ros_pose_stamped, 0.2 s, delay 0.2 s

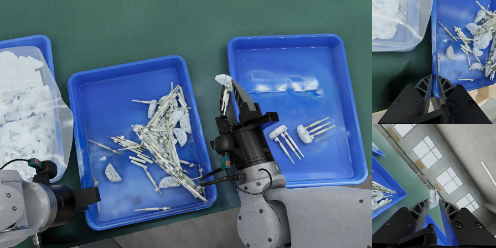R 459 -79 138, 98 20 9, 6 -64 76, 19. L 279 193 31, 20 -27 -94, 15 -94 31, 9. Camera 105 15 887, 36 -2 -93, -5 -100 0
right_pose: {position: {x: 0.4585, y: -0.0794, z: 0.1382}, orientation: {x: 0.580, y: 0.346, z: 0.696, w: 0.242}}
right_gripper: {position: 0.0194}
left_pose: {position: {x: 0.2787, y: 0.1932, z: 0.0311}, orientation: {x: 0.981, y: 0.088, z: 0.089, w: 0.147}}
left_gripper: {position: 0.0094}

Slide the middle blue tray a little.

right_pose: {position: {x: 0.4584, y: -0.0794, z: 0.1382}, orientation: {x: 0.580, y: 0.346, z: 0.697, w: 0.241}}
right_gripper: {position: 0.0000}
left_pose: {position: {x: 0.2933, y: 0.2097, z: 0.0310}, orientation: {x: 0.982, y: 0.078, z: 0.096, w: 0.144}}
left_gripper: {position: 0.0000}
